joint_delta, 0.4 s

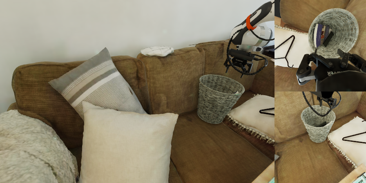R joints -19 38 -14 -103 14 138 32, 560 -337 340, 1 3 -100, 96 28 2, 88. Camera 60 699 842, 70 -44 -56, -51 -86 3

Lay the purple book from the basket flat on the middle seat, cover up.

R514484487478482512526499
